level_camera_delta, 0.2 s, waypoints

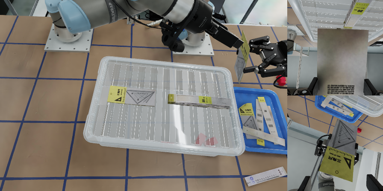R 263 352 391, 89 46 1, -17 32 93, 87. L 347 451 396, -94 34 -4, 4 0 -100, 73. Camera 830, 5 87 49, 100 -6 0

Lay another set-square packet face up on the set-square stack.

R514505506539518495501 L497498501499500500488
